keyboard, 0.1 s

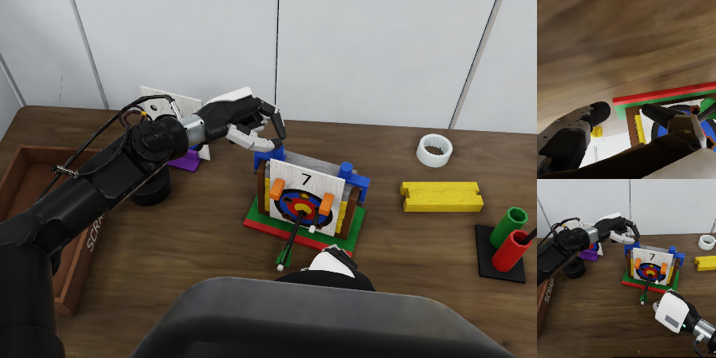R 111 770 382, 15 72 67, -91 -16 38, 33, tips -5 115 184, -5 167 179, -14 122 115, -33 124 111, -52 128 109. L 22 620 560, 87 36 -33, 36 -2 93, 5, tips 9 132 174, 7 155 172, 17 123 114, 36 124 110, 55 128 108. Camera 815, 0 79 61, 100 0 0

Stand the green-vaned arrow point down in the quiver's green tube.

R> a19 f3 s3 i3 q2 l3 z7 L> x2
